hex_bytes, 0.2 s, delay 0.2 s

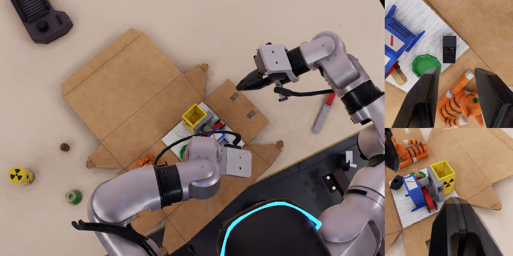R 97 781 257, -83 50 -25, -28 2 96, 0. L 21 850 103, 1 100 -3, -6 -3 -100, 36. Camera 918, 0 98 22, 100 0 0

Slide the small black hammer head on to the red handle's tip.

7FD8017FF800800800FF48037FA8038008008008E1
